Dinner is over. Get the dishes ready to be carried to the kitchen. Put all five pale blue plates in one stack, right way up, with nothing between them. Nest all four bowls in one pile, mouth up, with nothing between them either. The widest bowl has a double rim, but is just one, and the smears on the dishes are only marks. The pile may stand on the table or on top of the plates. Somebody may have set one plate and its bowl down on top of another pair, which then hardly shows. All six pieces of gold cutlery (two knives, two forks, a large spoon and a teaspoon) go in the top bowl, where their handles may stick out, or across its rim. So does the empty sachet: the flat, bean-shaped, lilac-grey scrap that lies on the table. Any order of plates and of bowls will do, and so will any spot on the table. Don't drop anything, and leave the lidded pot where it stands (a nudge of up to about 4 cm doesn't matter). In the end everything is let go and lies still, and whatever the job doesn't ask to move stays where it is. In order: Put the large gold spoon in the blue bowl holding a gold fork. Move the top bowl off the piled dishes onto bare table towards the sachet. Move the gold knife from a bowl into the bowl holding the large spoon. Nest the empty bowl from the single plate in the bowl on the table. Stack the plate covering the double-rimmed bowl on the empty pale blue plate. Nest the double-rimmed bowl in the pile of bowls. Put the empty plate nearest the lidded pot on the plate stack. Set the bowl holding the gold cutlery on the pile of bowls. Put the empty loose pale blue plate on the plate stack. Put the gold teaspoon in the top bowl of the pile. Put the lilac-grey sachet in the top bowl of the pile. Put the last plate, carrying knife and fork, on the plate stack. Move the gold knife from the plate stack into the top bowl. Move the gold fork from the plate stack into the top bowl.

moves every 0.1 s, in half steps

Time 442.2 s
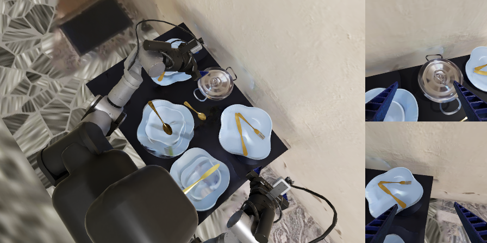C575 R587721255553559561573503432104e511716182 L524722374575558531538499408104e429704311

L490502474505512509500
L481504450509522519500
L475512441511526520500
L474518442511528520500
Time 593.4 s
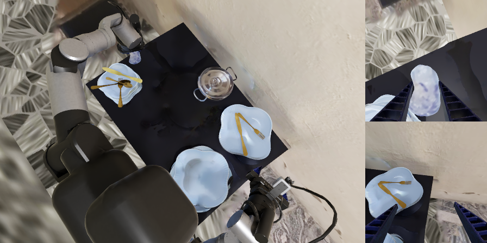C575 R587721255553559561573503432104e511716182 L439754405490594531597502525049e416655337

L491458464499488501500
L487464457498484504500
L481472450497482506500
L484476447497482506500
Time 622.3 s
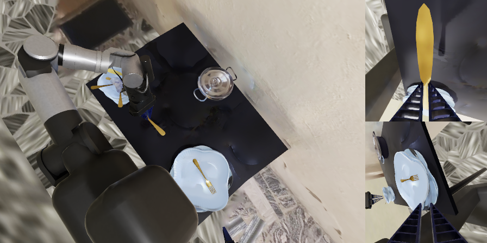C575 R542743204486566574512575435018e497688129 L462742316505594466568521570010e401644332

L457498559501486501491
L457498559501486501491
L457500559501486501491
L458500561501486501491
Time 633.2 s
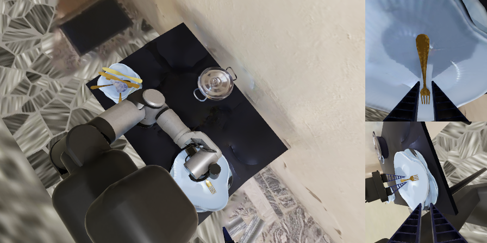C575 R542743204486566574512575435018e497688129 L525760254507599488586500551024e471689310

L497510497
L500510497
L499514499
L499514499
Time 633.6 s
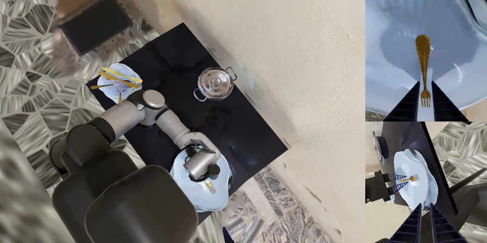C575 R542743204486566574512575435018e497688129 L525762254508599488586500551024e471690310

L499514499
L500500500
L500500500
hold
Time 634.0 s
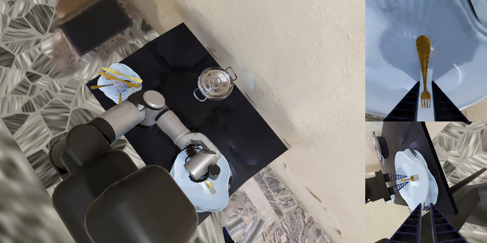C575 R542743204486566574512575435018e497688129 L525763254507599488586500551024e471690309

hold
L500500500499500499477
L500500500499500499477
L499500501500500500490
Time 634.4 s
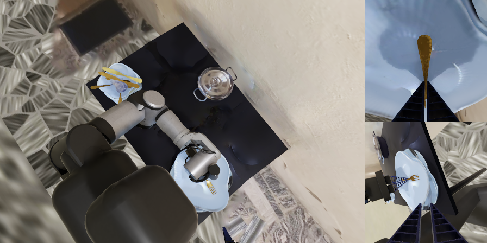C575 R542743204486566574512575435018e497688129 L525763254508599488586500551006e471690309

L499500501500500500495
L500500500500500500495
L500500500500500500495
L499488501
L499474501
L504452499
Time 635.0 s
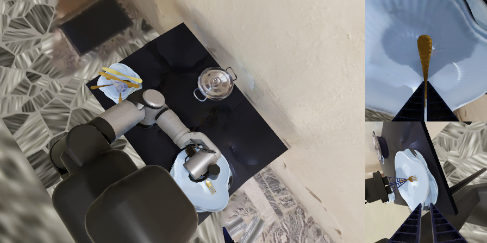C575 R542743204486566574512575435018e497688129 L525759254507599488586500551006e471689310

L504438499
L506458497
L504486499
hold
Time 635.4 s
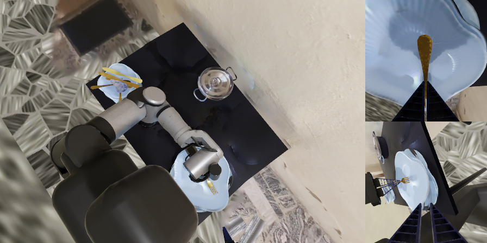C575 R542743204486566574512575435018e497688129 L525753254508599488586500551006e472687312

hold
L481490518500498500495
L462482538497494500495
L453482546497492500495
L453486544497492500495
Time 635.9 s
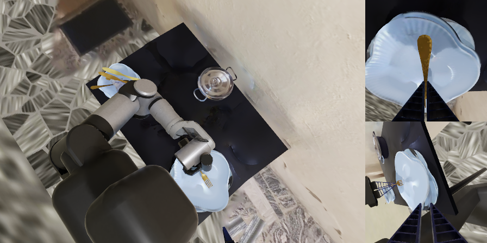C575 R542743204486566574512575435018e497688129 L518750262508599488584500555006e464686319

L452488542497494500495
L452490545497492500495
L453490544497492500495
L453492544497492500495
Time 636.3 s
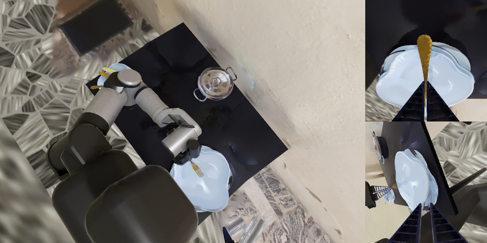C575 R542743204486566574512575435018e497688129 L507748272508599487580501560006e451683326

L453492544497492500495
L452492545497492500495
L454492545497494500495
L454492545497494500495
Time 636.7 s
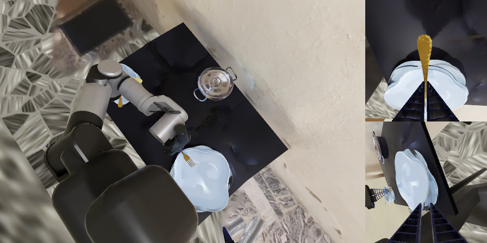C575 R542743204486566574512575435018e497688129 L497747282508599486577503564006e437678332

L454492545497492500495
L452492545497492500495
L453492546497492500495
L453492546497492500495
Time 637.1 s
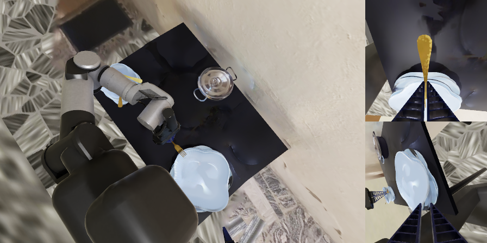C575 R542743204486566574512575435018e497688129 L487745292509598484573504568006e422669335

L453492546497492500495
L452492548499492501495
L452492548499492501495
L453492546497492500495
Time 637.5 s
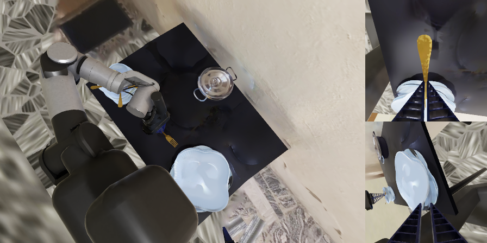C575 R542743204486566574512575435018e497688129 L477744302509598483569506572006e409656335

L453494549497490500495
L453496552500490500495
L451494551500490500495
L451494551499490501495
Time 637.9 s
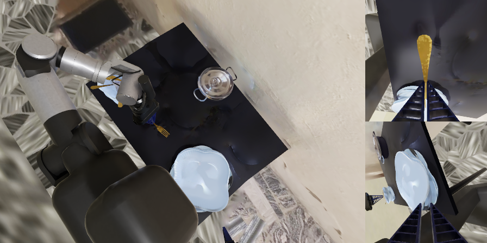C575 R542743204486566574512575435018e497688129 L467742311511598482565507576006e401641331

L451494553499492501495e485436481
L453494552499492501495
L451494553499490501495
L451494553499490501495
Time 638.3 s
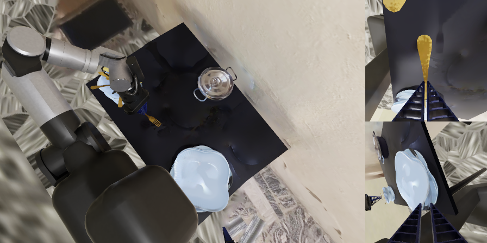C575 R542743204486566574512575435018e497688129 L458740321511597481561509579006e400628328

L448498553500490503495
L448498553500490503495
L447502552499490501495
L447504555500490500495
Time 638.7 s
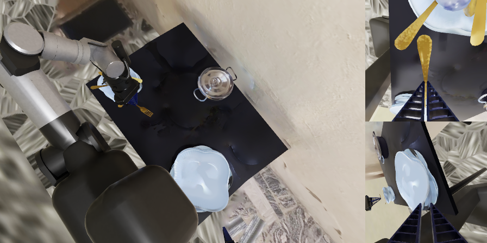C575 R542743204486566574512575435018e497688129 L448740331512597480556510582006e401622326

L447508555500490503495
L450508555500490503495
L453508552499490501495
L450510552499490501495
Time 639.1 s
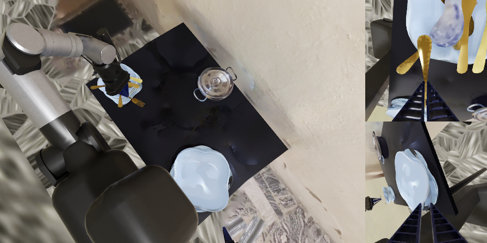C575 R542743204486566574512575435018e497688129 L437741342512597479551512585006e400623326

L450510552499490501495
L450510552499490501495
L454510548500492500495
L460510540500494500495
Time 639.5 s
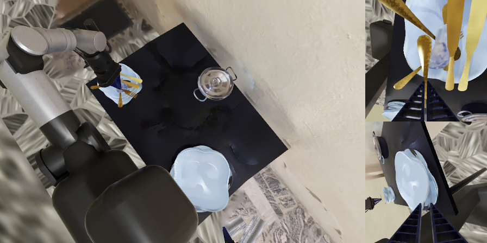C575 R542743204486566574512575435018e497688129 L428743352513597479546513588006e399627327

L466508531499494501495
L481504518
L484504515
L484506515500498500495
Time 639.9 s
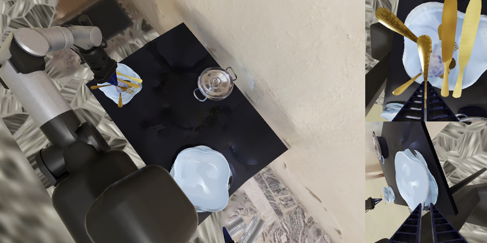C575 R542743204486566574512575435018e497688129 L424744356513597479544513589006e398630328

L484506515
L487506512500496500495
L488506511
L487506509
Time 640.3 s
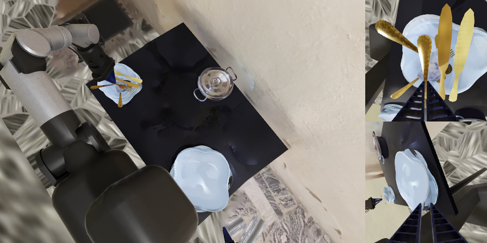C575 R542743204486566574512575435018e497688129 L421745358514597479543513589006e398633328

L488504508499498501495
L490504510
L497504508
L501502504
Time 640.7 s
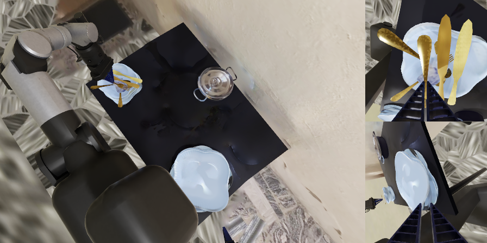C575 R542743204486566574512575435018e497688129 L419746359513597478542514590006e397635328

hold
hold
L501510501
L501522501
L503528503
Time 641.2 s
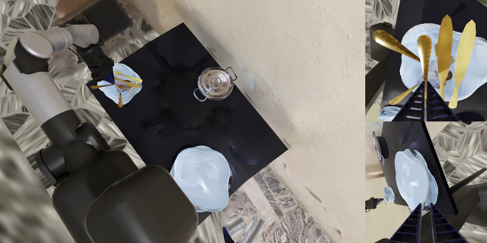C575 R542743204486566574512575435018e497688129 L419749359513597478542515590006e397637329

L501526504
L501514504501498499514
L501504504501498499510
L500500503500500500506
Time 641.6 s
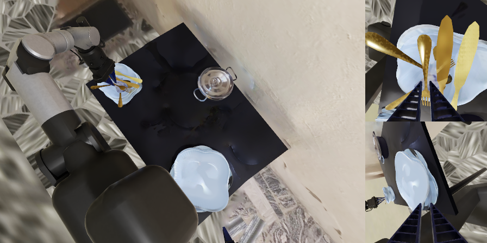C575 R542743204486566574512575435018e497688129 L420751360514597479541514590016e397639329

hold
hold
hold
L500468503
L497434506
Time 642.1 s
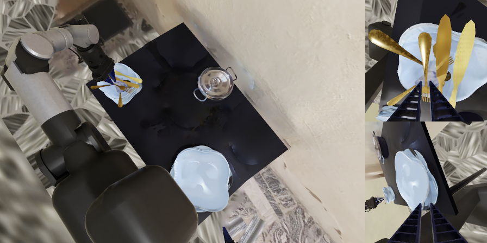C575 R542743204486566574512575435018e497688129 L420746360514597479541514590016e397637329

L489420518
L486426521
L485426531
L484426536
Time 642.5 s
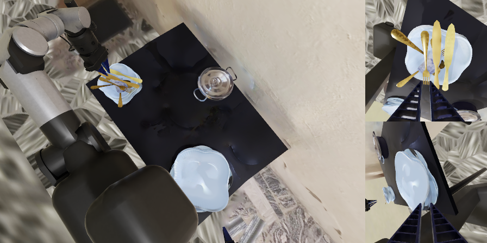C575 R542743204486566574512575435018e497688129 L417731365513597478542515590016e398629327

L492456524
L500486511
hold
hold
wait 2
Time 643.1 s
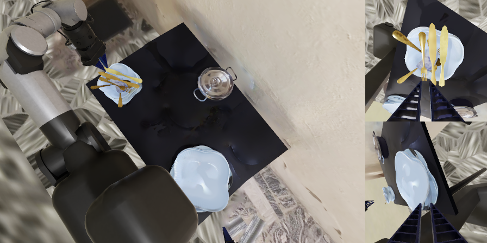C575 R542743204486566574512575435018e497688129 L417727367514597479542514590016e399628327

R500500500500500500540 L500500500500500500540
R500500500500500500540 L500500500500500500540
R500500500500500500540 L500500500500500500540
R500500500500500500538 L500500500500500500540
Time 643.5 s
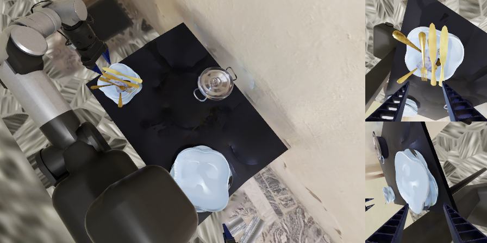C575 R542743204486566574512575435072e497688129 L417727367514597479542514590069e399628327

R500500500500500500526 L500500500500500500529
R500500500500500500510 L500500500500500500513
hold
hold
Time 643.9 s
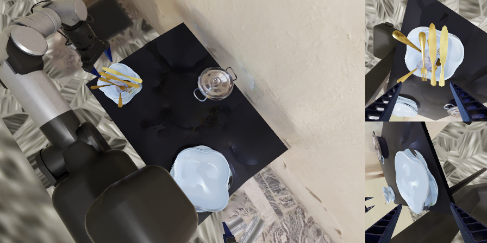C575 R542743204486566574512575435089e497688129 L417727367514597479542514590090e399628327

hold
hold
hold
hold
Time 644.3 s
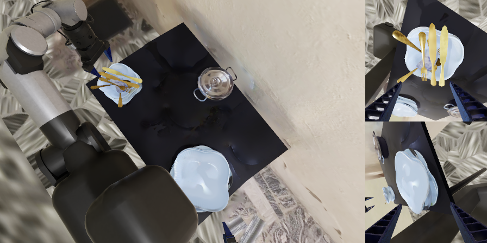C575 R542743204486566574512575435089e497688129 L417727367514597479542514590090e399628327

hold
hold
hold
hold
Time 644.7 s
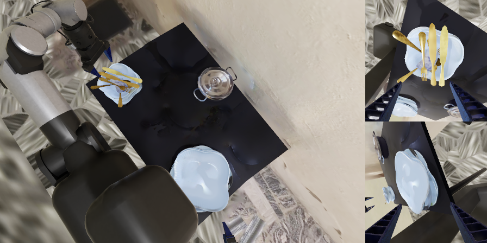C575 R542743204486566574512575435089e497688129 L417727367514597479542514590090e399628327

hold
hold
hold
hold
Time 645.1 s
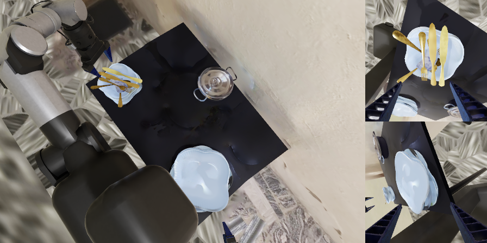C575 R542743204486566574512575435089e497688129 L417727367514597479542514590090e399628327

done
